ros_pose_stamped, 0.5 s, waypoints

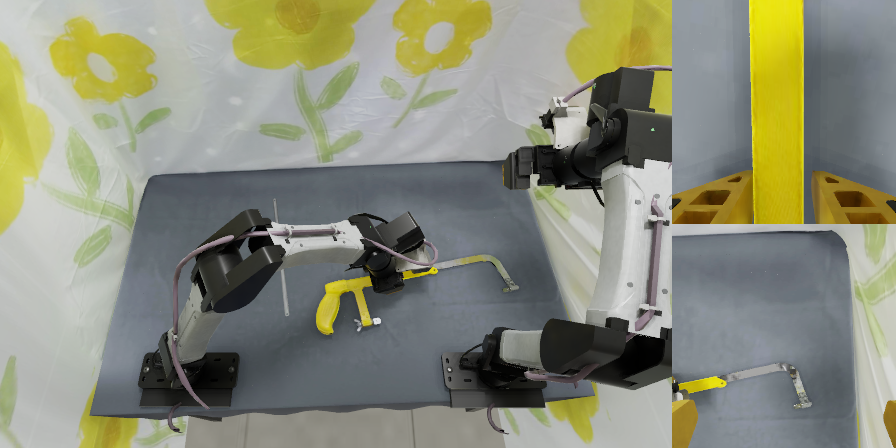R 270 -354 311, 46 0 -89, 1 -100 1, 94. L 204 -117 14, 8 -30 -95, -98 -21 -1, 27. Camera -146 -14 872, 50 2 -87, 0 -100 -2
right_pose: {position: {x: 0.2698, y: -0.3539, z: 0.3106}, orientation: {x: 0.971, y: 0.005, z: 0.239, w: 0.001}}
right_gripper: {position: 0.0940}
left_pose: {position: {x: 0.2039, y: -0.1172, z: 0.0140}, orientation: {x: 0.768, y: -0.621, z: 0.128, w: 0.094}}
left_gripper: {position: 0.0269}

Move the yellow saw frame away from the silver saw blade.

right_pose: {position: {x: 0.2698, y: -0.3539, z: 0.3107}, orientation: {x: 0.971, y: 0.005, z: 0.239, w: 0.001}}
left_pose: {position: {x: 0.1996, y: -0.1218, z: 0.0150}, orientation: {x: 0.765, y: -0.624, z: 0.126, w: 0.102}}
left_gripper: {position: 0.0000}
